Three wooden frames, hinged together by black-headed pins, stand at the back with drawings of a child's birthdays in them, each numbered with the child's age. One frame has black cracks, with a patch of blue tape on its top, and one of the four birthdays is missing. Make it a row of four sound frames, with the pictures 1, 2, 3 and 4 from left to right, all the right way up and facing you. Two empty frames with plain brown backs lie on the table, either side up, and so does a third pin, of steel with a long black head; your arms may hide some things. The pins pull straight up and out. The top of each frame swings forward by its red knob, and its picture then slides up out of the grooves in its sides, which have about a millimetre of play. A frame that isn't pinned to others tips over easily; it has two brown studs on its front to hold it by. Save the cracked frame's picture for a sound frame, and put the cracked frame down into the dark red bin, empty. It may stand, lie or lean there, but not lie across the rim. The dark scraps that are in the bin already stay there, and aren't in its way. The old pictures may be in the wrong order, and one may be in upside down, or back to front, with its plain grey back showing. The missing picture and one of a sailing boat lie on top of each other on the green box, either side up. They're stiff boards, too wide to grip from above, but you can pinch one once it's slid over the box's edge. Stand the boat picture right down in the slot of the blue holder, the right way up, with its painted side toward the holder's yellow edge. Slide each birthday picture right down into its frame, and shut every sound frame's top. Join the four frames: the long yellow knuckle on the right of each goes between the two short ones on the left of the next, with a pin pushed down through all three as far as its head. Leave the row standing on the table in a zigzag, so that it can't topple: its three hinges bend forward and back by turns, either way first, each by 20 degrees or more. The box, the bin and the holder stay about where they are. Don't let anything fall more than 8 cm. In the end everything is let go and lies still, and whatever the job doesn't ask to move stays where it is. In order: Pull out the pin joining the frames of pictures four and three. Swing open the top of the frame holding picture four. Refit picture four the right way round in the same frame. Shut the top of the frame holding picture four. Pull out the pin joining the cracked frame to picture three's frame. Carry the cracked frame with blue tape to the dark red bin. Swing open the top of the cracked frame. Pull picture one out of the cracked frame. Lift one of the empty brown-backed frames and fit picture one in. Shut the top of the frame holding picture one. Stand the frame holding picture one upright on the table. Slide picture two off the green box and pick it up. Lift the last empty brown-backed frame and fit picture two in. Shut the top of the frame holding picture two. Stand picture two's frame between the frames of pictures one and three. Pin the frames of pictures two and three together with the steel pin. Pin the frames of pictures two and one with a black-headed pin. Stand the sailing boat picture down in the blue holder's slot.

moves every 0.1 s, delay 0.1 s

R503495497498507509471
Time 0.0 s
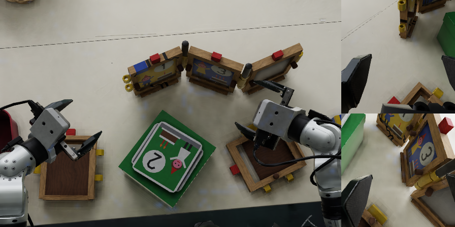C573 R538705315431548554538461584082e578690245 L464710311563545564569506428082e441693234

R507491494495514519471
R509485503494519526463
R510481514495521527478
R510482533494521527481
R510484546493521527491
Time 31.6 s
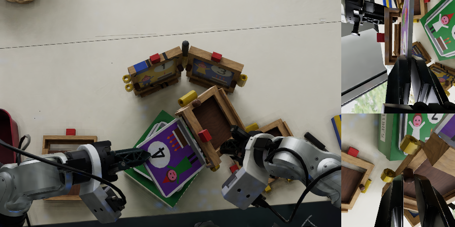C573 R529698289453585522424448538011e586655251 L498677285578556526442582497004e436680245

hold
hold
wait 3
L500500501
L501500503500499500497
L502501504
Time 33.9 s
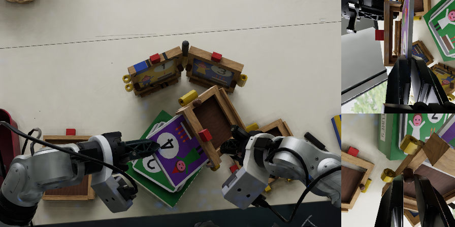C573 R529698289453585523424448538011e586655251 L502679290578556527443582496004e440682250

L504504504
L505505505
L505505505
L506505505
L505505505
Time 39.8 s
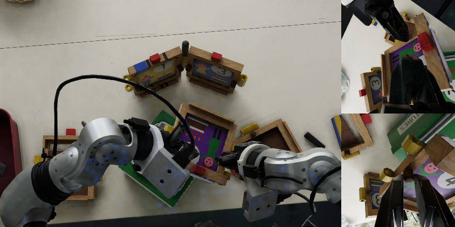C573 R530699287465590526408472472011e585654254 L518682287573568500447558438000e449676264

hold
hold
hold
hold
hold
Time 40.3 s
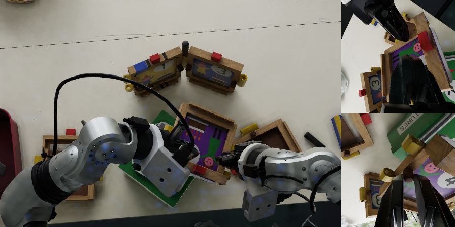C573 R530698287464590526408472473011e585654254 L518682287573568500447558438000e449676264

L506507497500502500500
L512514494500505500500
L507513487501504500500
L497508482
L490507478e482498486
L490506480e482498485
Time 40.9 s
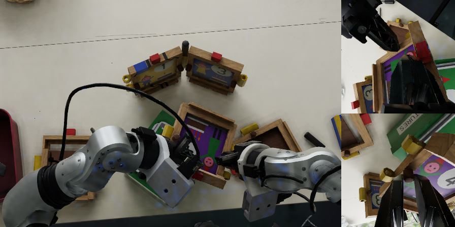C573 R530698287464590526408472472011e585654254 L519686282573568496444557440000e449678263

L493506485
L496508489
L495508494
L494509495
L495507497
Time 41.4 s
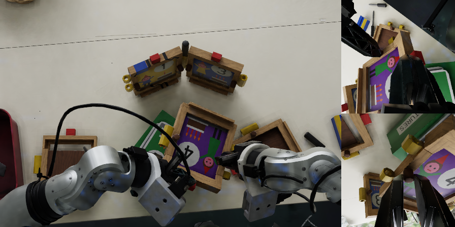C573 R530698287464590526408472472011e585654254 L517690276573568495444557440000e444679257

L496506498
L496507500
L496507500
L496507500
L497505501
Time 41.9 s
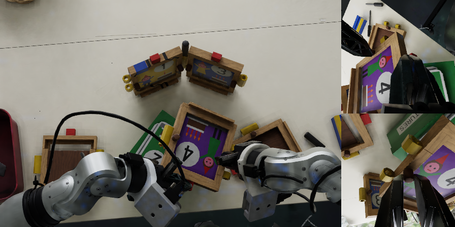C573 R530698287465590526408472472011e585654254 L515692275574567496444558440000e442681254

L497504501
L497504501
L497504501
L497504501
L497504501
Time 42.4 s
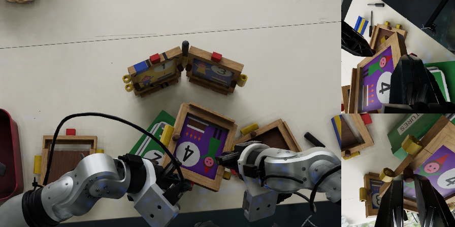C573 R530698287465590526408472472011e585654254 L515693275575566497445559441000e442681254

L498503501
L499502500
hold
hold
L489490500498496498500
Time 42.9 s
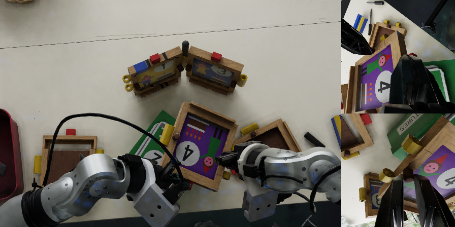C573 R530698287465590526408472472011e585654254 L515693275574567497445559441000e441681253

L478479501496491496500
L482480501497493495500
R503502502500506506490 L487483504498491490500
R506504504499512512490 L486489508497487488500
R508505506499515516490 L480490512496482486500
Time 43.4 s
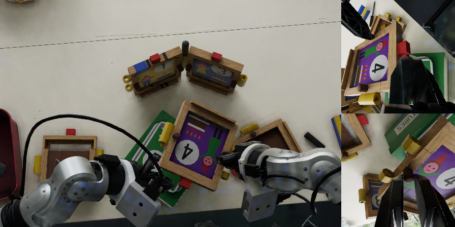C573 R531699287461588526409467477011e586654252 L507690276576564502455556430000e437679246

R506504507499515517490 L479487514497481485500
R506503507499515517490 L479487515498481485500
R506504506498515517490 L478487516498481485500
R506505505498515517490 L477487516498481486500
R506506505498515518490 L477488516497480485500
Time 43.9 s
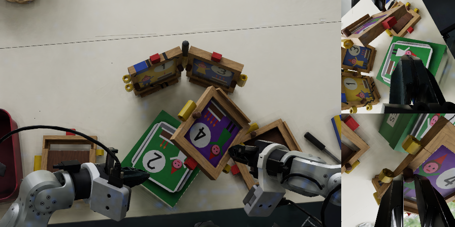C573 R533700290447578535417444500011e588652244 L496690280583552521488553416000e434681231

R507506506498516518490 L477488516497480485500
R507506505497515518490 L476489516497479486500e502503477
R508505506497516518490 L475490515497479486500e502502479
R508506506496516518490 L474491515496480486500
R509506507496517517490 L474490515496480486500
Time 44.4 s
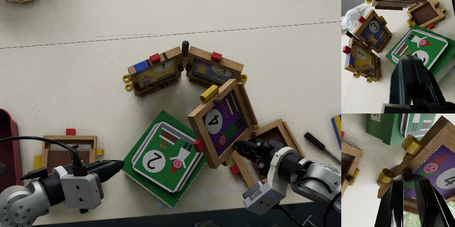C573 R535702293437563545438424519011e589651240 L484689286582539542523545414000e435684220

R509507507496516518490 L474491515496479486500
R509507508496516518490 L474492514495479486500
R508507509496516518490 L473493514495479486500
R508506510496516518490 L473493514495479487500
R508507510496516518490 L472494514495479487500
